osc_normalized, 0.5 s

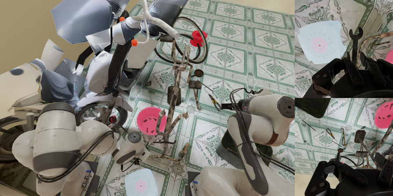R 351 -446 686, 49 0 -87, -2 100 -1, 88. L 130 45 294, -8 0 -100, 99 15 -8, 32. Camera -92 -25 1395, 54 3 -84, 9 -100 2

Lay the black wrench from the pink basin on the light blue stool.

[0.000, 0.000, 0.000, 0.000, 0.000, 0.000, -1.00, -0.400, -0.135, -0.188, 0.035, -0.057, -0.031, 1.00]
